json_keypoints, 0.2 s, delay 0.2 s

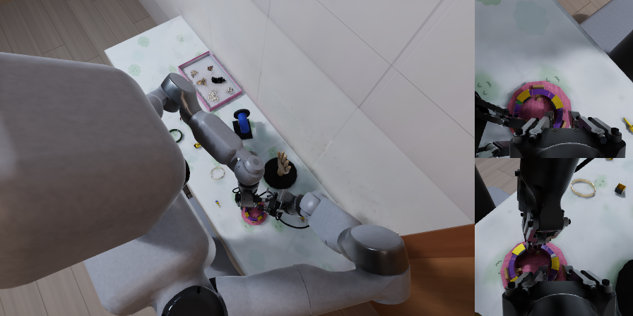R 310 -33 29, -35 47 -81, 80 60 0, 22. L 251 -25 32, -16 -21 -97, -79 62 0, 22. Camera 107 -174 1105, 21 31 -93, 83 -56 0
{"right": {"points": [351.9, -89.5, 126.0, 292.9, -45.3, 29.0, 326.7, -20.0, 29.1]}, "left": {"points": [270.0, -0.2, 147.7, 234.2, -11.8, 31.8, 267.6, -38.0, 31.9]}}

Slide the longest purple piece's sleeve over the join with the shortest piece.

{"right": {"points": [351.6, -88.1, 125.9, 301.3, -37.3, 29.0, 317.3, -25.3, 29.1]}, "left": {"points": [270.8, 0.1, 147.9, 244.1, -18.8, 32.0, 259.9, -31.0, 32.1]}}
